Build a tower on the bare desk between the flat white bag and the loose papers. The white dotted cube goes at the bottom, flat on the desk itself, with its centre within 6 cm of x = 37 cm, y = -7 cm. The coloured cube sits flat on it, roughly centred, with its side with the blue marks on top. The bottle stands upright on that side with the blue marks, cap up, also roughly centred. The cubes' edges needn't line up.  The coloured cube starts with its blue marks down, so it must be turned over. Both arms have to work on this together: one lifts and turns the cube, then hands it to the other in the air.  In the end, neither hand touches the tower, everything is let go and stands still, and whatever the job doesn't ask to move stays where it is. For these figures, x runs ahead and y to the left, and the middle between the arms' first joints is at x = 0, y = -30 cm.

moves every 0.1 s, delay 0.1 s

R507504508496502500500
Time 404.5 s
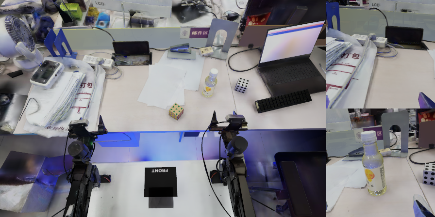C561 R568697350498502600599512502088 L415699346494507600599491506088

R514507517492504501500
R525508531488506502500
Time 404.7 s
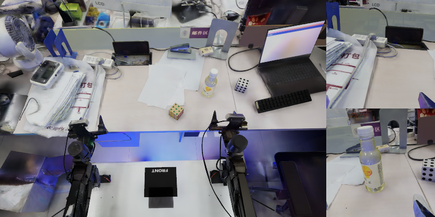C561 R569700352500508600599512499088 L415699346494507600599491506088

R532506541486508502500
R537508548484509501500
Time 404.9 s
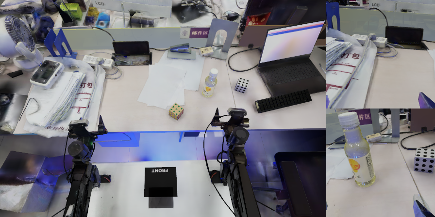C561 R575704358505520598599513493088 L415699346494507600599491506088

R538510549483510501500
R539513549481510501500
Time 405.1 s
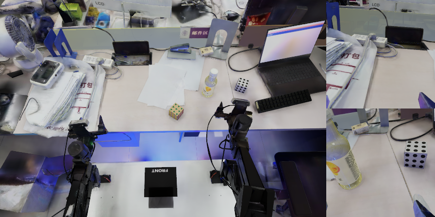C561 R581706367510532594598513485088 L415699346494507600599491506088

R540517548479511501500
R541521546478511501500
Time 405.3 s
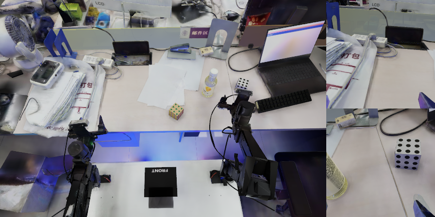C561 R588709377515544589597511478088 L415699346494507600599491506088

R540523544477511502500
R536520538479510502500
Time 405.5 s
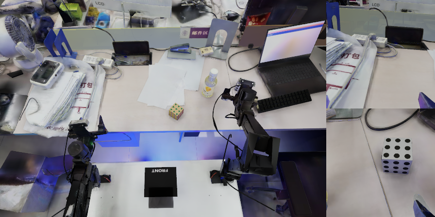C561 R595713387521556580595508470088 L415699346494507600599491506088

R531518532481509502500
R522514520485507501500
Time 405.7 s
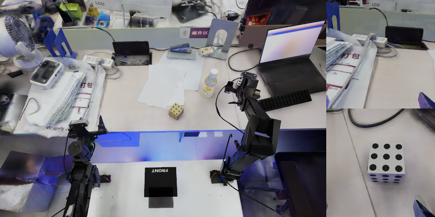C561 R601716395525565571593504464088 L415699346494507600599491506088

R516510512489505501500
R508505504494503501500
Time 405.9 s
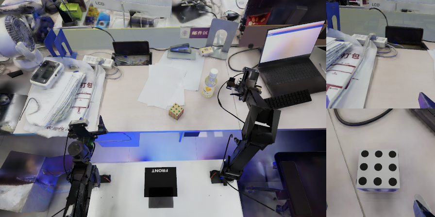C561 R605719400527572564592501460088 L415699346494507600599491506088

R504502500
R502500498
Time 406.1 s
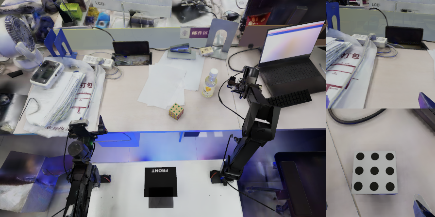C561 R606720400528574562591500459088 L415699346494507600599491506088

R502499499
R502499500
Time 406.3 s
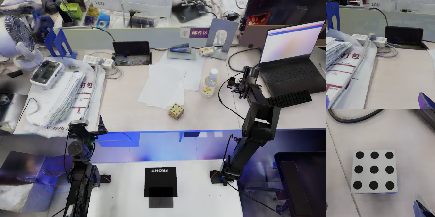C561 R606720400527574561591500459088 L415699346494507600599491506088

R502499500
R502499500
hold
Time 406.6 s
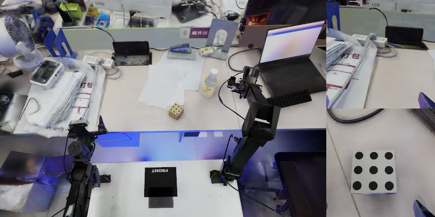C561 R606720400528574561591500459088 L415699346494507600599491506088

hold
hold
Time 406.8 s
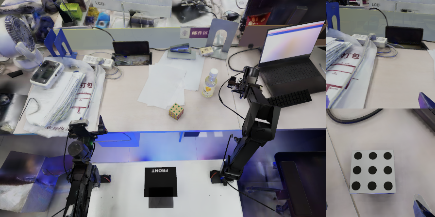C561 R607720400528574561591500458088 L415699346494507600599491506088

hold
R502507504
R505514509
R508522516
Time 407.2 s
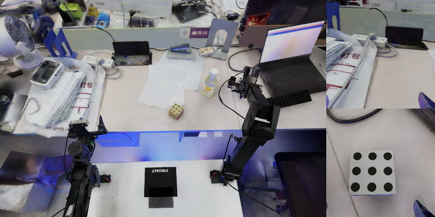C561 R607721401528575561591500458088 L415699346494507600599491506088

R510524522
R510522522
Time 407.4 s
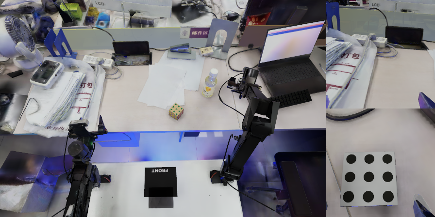C561 R609726404528575560591500458088 L415699346494507600599491506088

R508517519
R505510514
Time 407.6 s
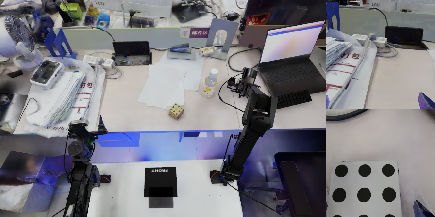C561 R610731407528575560590500457088 L415699346494507600599491506088

R503506511
R501502507501499499460
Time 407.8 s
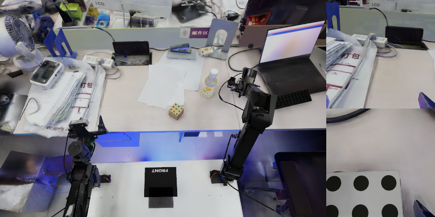C561 R611733409529575560590500457088 L415699346494507600599491506088

R500500504501499499460
R499498502501498500460
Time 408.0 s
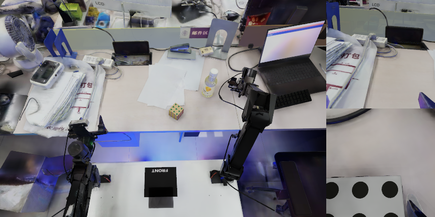C561 R612734410529575560590500457065 L415699346494507600599491506088

R499499502500499500460
R499499502500499500460
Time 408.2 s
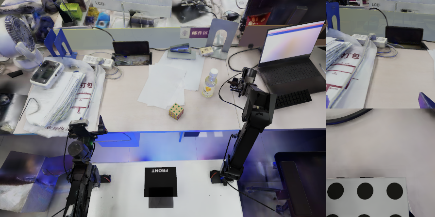C561 R612734410529575560590500457056 L415699346494507600599491506088

R499499501500499500460
hold
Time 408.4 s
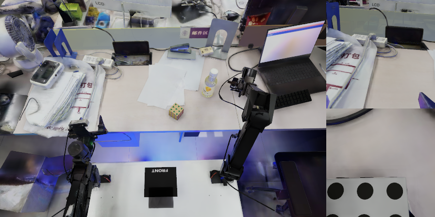C561 R612734410529575560590500457056 L415699346494507600599491506088

hold
hold
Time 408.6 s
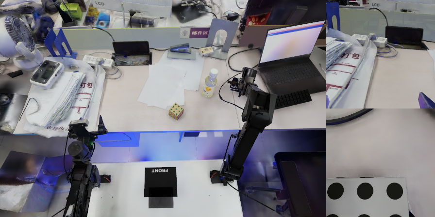C561 R612734410529575560590500457056 L415699346494507600599491506088

hold
R499488496501498500490
R498478491501496500490
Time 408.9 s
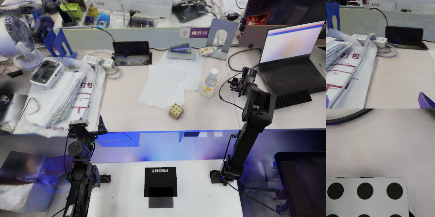C561 R612734410528575560591500458056 L415699346494507600599491506088

R494458482501493500490
R491446475500491499490
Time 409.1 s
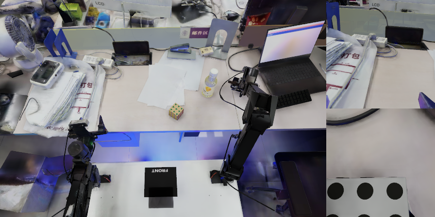C561 R611729408526575561592500460056 L415699346494507600599491506088

R480447466500488500490
R470455460499486500490
